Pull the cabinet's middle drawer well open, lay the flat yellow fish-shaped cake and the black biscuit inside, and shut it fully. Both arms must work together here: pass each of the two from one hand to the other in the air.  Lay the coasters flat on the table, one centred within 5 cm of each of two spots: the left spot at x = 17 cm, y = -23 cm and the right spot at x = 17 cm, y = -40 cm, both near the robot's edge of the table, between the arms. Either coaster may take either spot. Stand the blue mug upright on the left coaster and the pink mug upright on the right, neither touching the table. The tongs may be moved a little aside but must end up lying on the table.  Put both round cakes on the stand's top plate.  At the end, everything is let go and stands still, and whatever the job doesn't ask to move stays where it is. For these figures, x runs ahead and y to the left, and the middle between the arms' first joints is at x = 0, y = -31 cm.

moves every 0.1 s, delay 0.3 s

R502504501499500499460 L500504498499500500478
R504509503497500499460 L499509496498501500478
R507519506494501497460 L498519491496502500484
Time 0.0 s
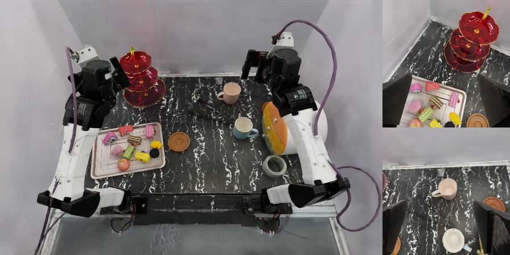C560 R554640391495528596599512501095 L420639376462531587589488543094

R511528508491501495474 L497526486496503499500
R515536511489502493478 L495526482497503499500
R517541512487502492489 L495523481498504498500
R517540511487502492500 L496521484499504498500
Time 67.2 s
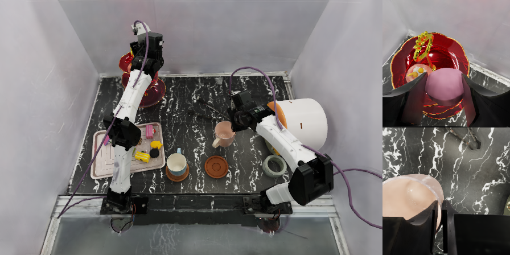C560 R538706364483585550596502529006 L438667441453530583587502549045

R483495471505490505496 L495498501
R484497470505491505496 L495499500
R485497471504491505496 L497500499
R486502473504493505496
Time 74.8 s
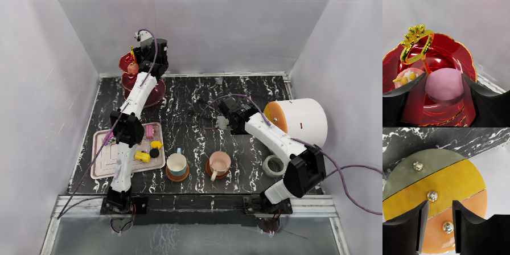C560 R561699368538580545497452588032 L434676447438522576578502563045

R514513492492499489500
R514512492492499489500
R512511493492499491500
R509507495494500494500
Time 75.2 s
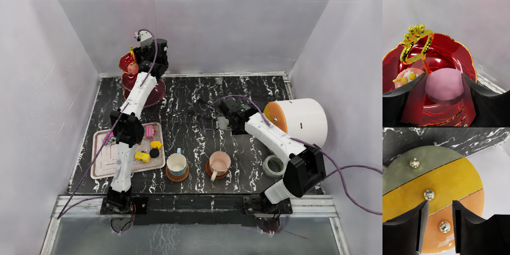C560 R562699368541579546493453588032 L434676447438522576578502563045

R506502496497500496500
R503500496
R501500497
R499500498
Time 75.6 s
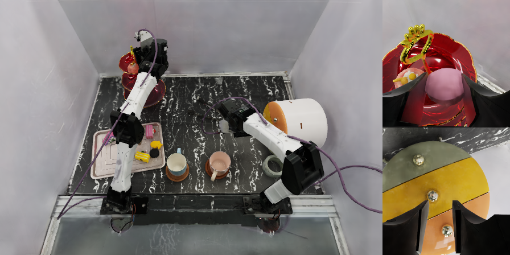C560 R564702367546578541489459590032 L434676447438522576578502563045

hold
R498499500
hold
R502502500500500501508 L500499500500500500515
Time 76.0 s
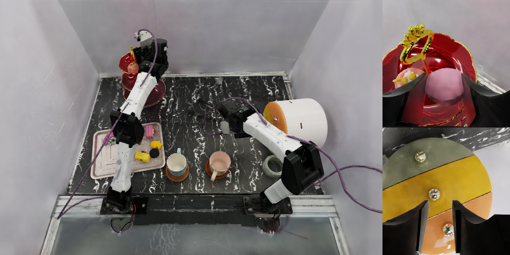C560 R565702366548578540489460591032 L434676447438522576578502563045

R504504500500500501508 L500499500500500500515
R511510499500500501506 L500498500500500500515
R516513500 L500498500
R520511502503500503500 L503494498502500501500
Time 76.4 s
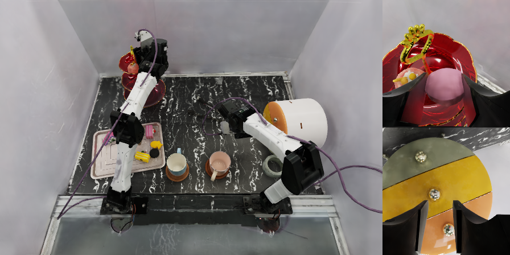C560 R565702366548578540489461591037 L434676447438522576578502563051

R519506505505499504500 L505491495
R513500508506498505500 L511483490503500502500
R509498509505498505500 L517473485505500503500
R503497509504498505500 L522465478505501504500
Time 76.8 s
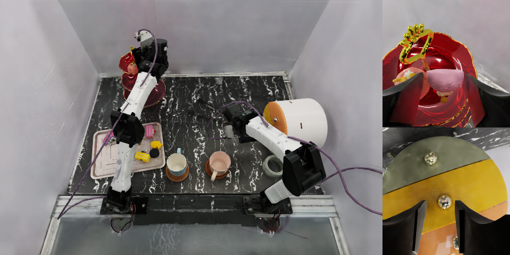C560 R572708364551578536489464593040 L434677447438523575578502563059

R499498508503498505500 L523458473505501504500
R496498506503498505500 L515463466501505502500
R496499504503498505500 L507473462496507500500
R496499503503499505500 L500487458491509500500
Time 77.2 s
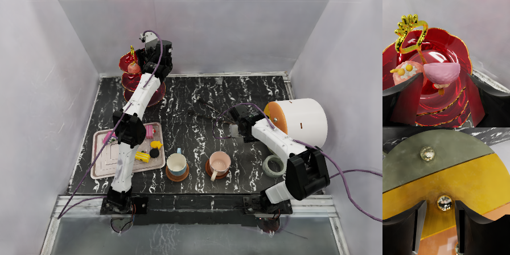C560 R576708365551577538489462592040 L440676444438521576578506562059

R496499503502499505500 L501493461489512498500
R496498503502499504500 L504503462487514498500
R497499503502500503500 L506509463485514498500
R498499502 L507513462484515498500
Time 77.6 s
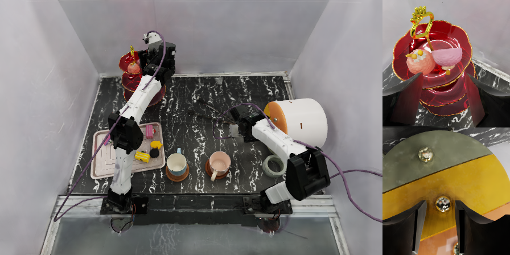C560 R576708366550578539488462592040 L442673435441524577581511558059

R499499501 L509513462484515497500
L510513460484516497500
L511511459484516497500
L510512459484516498500
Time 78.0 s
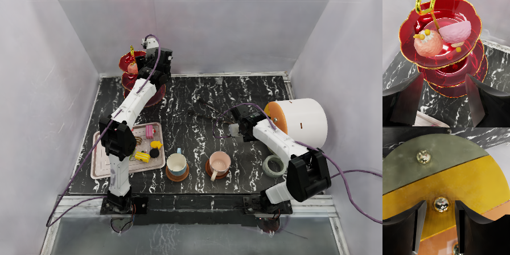C560 R575708366547578540489460591040 L442678424450538578587520545059

L510513459484516498500
L509515458483516498500
L509516458483516498500
L510515457483516498500
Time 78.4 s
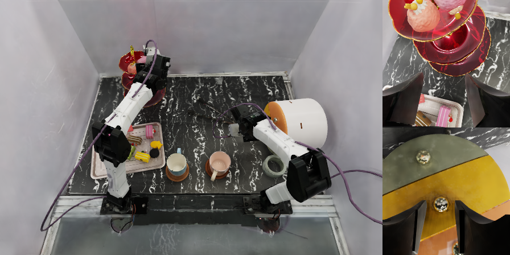C560 R575708366547578541489460591040 L443682416459549577591524533059

L510516457483516498500
L510516457483516498500
L509517456483516498500
L508517456482516498500
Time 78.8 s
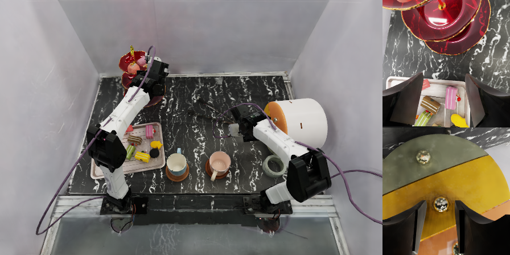C560 R575708366547578541489460591040 L445689404469563571595528516059

L508517456482516498500
L508517456482516498500
L508518455482517498500
L508519455482517498500
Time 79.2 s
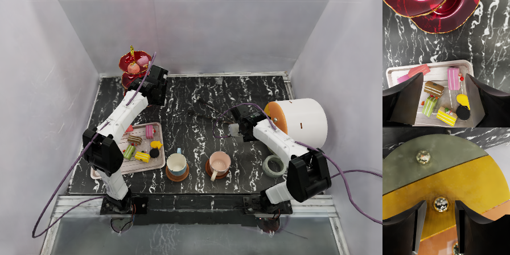C560 R575708366547578541489460591040 L446694396477573564596529502059

L507520455482517497500
L506520456482516497500
L505522457482516497500
L504522458482516497500
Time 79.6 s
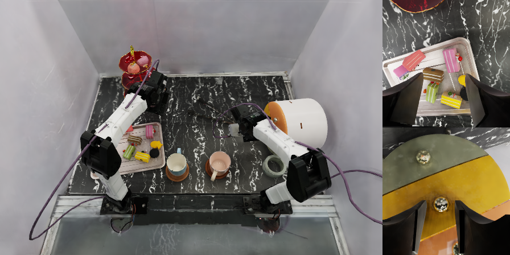C560 R575708366547578541489460591040 L447701385485585551595527483059

L504523458482516497500
L503523459482516497500
L502523459482516497500
L501524460482516497500
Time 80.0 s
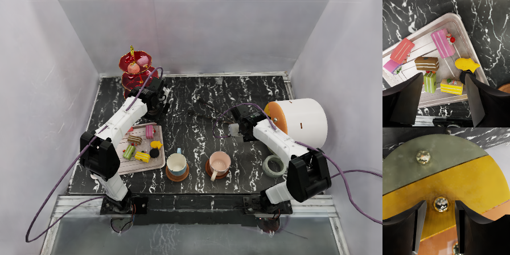C560 R575708366547578541489460591040 L447708375491592537592522468059

L500525461482516497500
L500524463483515497500
L500522466484513497500
L499520470485512497500
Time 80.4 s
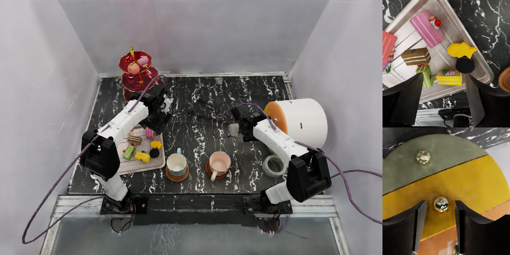C560 R575708366547578541489460591040 L447716367494597523587516453059

L500515476489509497500
L499515477489508498500
L499515478489506498500
L499515479489506498500
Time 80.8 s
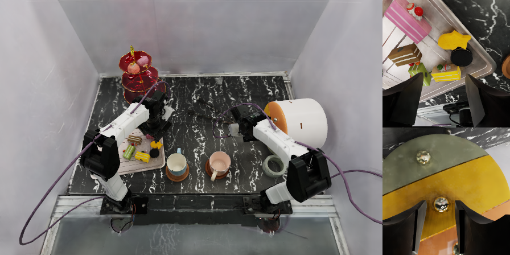C560 R575708366547578541489460591040 L447720362497599514582511444059

L499515479489505498500
L499516478489505499500
L499515478489505499500
L499515479490505499500
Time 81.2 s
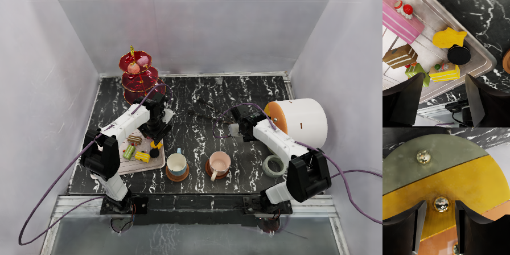C560 R575708366547578540489460591040 L447723360498600509579507440059

L499512481491504498500
L499510482492503498500
L500508485493502498500
L500508485494502498500
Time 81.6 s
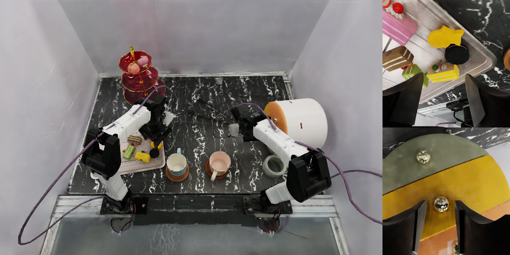C560 R575708366547578540489460591040 L446725358498600506578505437059

L500508485494502498500
L500508486494502499500
L500505489495501499500
L501501494497501499500
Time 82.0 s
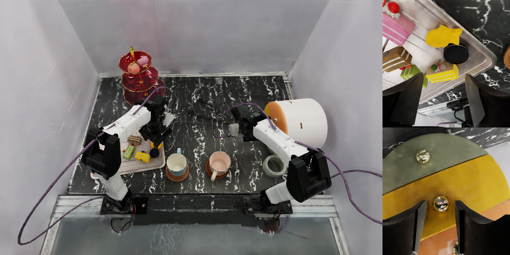C560 R575708366547578541489460591040 L446725357498600504577504436059

L500501495
L499501496
L498500497
L499500498
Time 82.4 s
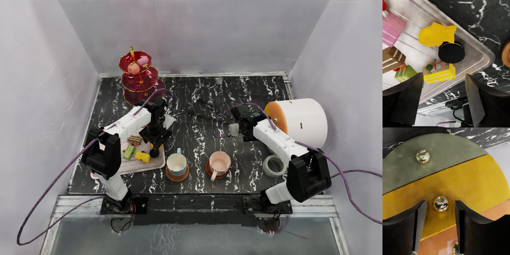C560 R575708366547578541489459591040 L446727355500600501576501435059

hold
hold
hold
hold
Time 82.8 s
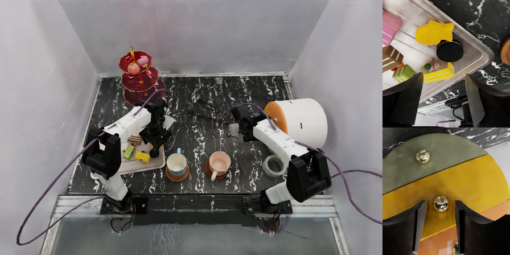C560 R575708366547578541489459591040 L446727354500600499576500435059

R499500501500500500460 L500500501503500498500
R499500501500500500460 L501501500505500496500
R499500501499500500474 L503503501510501491500
R498500501500499500481 L508501504517502486500
R498500501500499500481 L511502510522503483500
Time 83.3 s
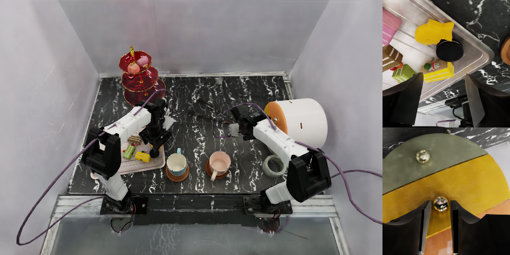C560 R575708366547578540489460591021 L445728352499600497576499435059

R498501501500499500481 L513506516523503482500
R496500501 L512513520519502486500
R494500501 L510518522514501490500
R487500500 L510514522512500493500
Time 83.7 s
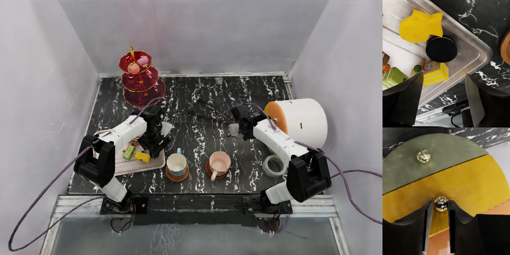C560 R575708366547578540489460591021 L445732348508600506574498433059

R480500499 L509510522510500494500
R472500498 L507510519508500495500
R469500497 L506510516507499496500
R467500497 L504508513506499497500
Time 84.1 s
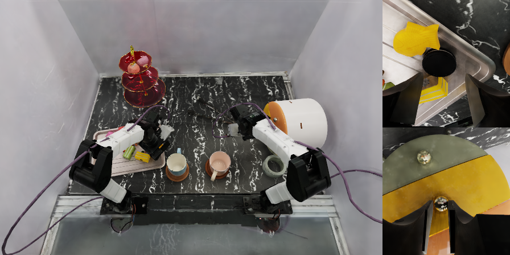C560 R573708366547579540489460591021 L446737349513598511574498432059

R467500497 L504503513505499497500
R468500497 L504500513505499497500
R468500496 L504500513505499497500
R471500496 L504500513505499497500
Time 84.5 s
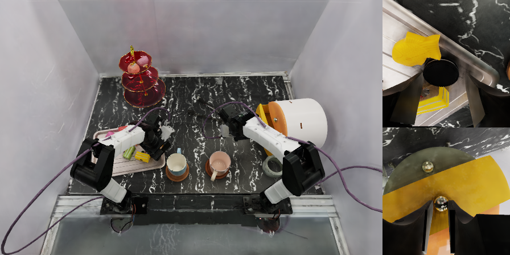C560 R562708365546579540489460591021 L447740350514598513573498432059

R474500497 L504500513505499497500
R479500497 L504500513505499497500
R488500498 L504500513505499497500
R490500498 L504500513505499497500
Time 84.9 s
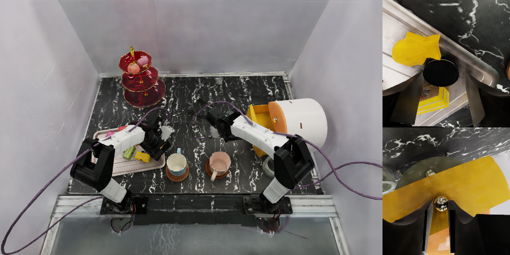C560 R552708364546579540489460591021 L447740350514598513573498432059

R492500499 L504500513505499497500
R490501499 L504500513505499497500
R490501499 L504500513505499497500
R491501499 L504500513505499497500
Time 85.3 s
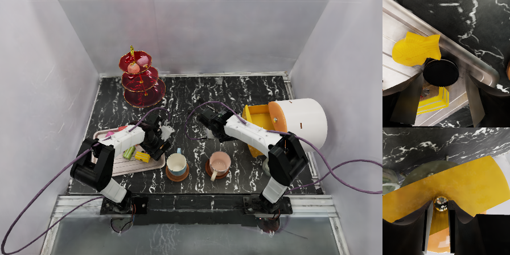C560 R548708364546579540489460591021 L447740350514598513573498432059

R490501499 L504500513505499497500
R492501499 L504500513505499497500
R494501499 L504500513505499497500
R497501500 L504500513505499497500
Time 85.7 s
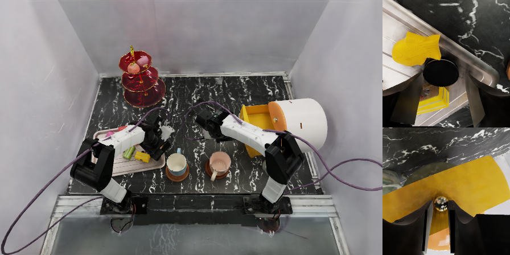C560 R545708363546579540489460591021 L447740350514598513573498432059

L504500513505499497500
L504500513505499497500
L504500513505499497500
L504500513505499497500
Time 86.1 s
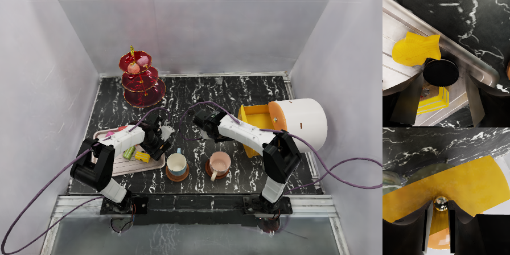C560 R544708363546579540489460591021 L447740350514598513573498432059

L504500513505499497500
L504500513505499497500
L504500513505499497500
L504500513505499497500
L504500514505499497500
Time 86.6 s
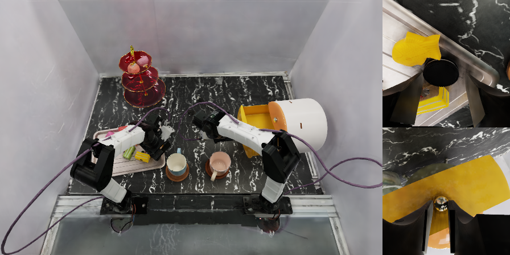C560 R543708363547578541489459591021 L447740350514598513573498432059

L504500513505499497500
L504500513505499497500
R501501500499500500540 L504498513505499497500
R501501500499500500540 L504496513505499497500
R499496499499500500540 L504495513505499497500
R496494498498500500530 L504493513505499497500
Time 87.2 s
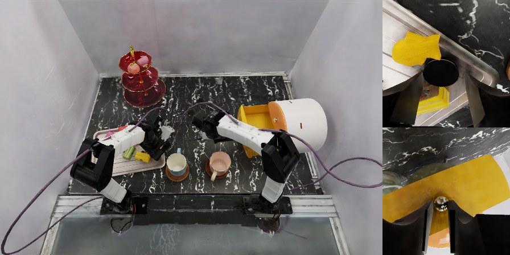C560 R543708363547578541489459591023 L447740350514598513573498432059

R487485497497499505526 L504493513505499497500
R480478496495498510517 L504493514505499497500
R478479495493496517500 L504494514505499497500
R479487492490495522500 L504495513505499497500
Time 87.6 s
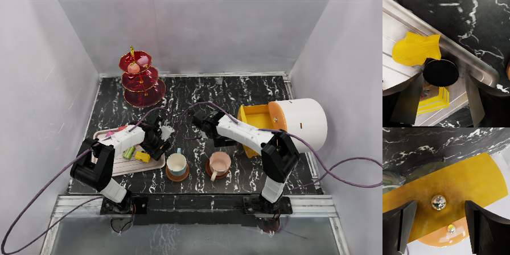C560 R542706364547577543490457590085 L447740350514598513573498432059

R481495489487493526500 L504496513505499497500
R480493489487491529500 L504497513505499497500
R478488493489491533500 L504498513505499497500
R473486495490490534500 L504498513505499497500
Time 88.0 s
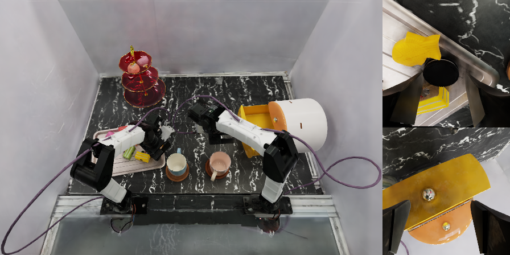C560 R537701365538582543493456590086 L447740350514598513573498432059

R470488496491489535500 L504498513505499497500
R467488496491488535500 L504498514505499497500
R467487496492487536500 L504498513505499497500
R466485496493487536500 L504498513505499497500
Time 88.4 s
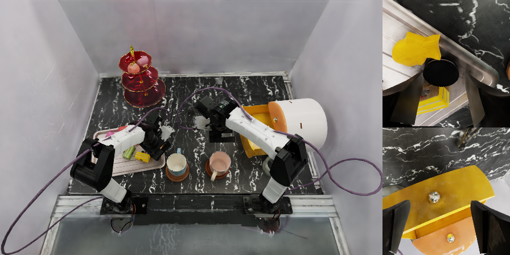C560 R534699364517592537500463593086 L447740350514598513573498432059

R464483496494486537500 L504498513505499497500
R464482495494486537500 L504498513505499497500
R463483494494486537500 L504498512505499497500
R463483493494485537500 L504498512505500497500
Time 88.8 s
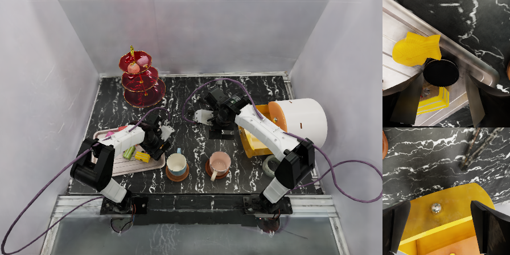C560 R529698365489595530506470595086 L447740350515598513573498432059

R463483492495485537500 L504498512505500498500
R464483491495485538500 L502499506
R464481491495485538500
R463478491496485539500
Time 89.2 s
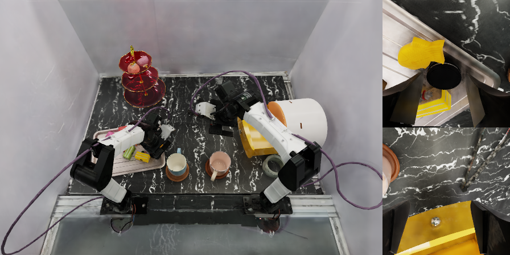C560 R524696366463590524509477597086 L448740353517597517574499433059

R463475491497484539500 L500500498
R463474490497484539500 L500500498
R464471490498485540500 L500500498
R465470490498486540500 L500500498
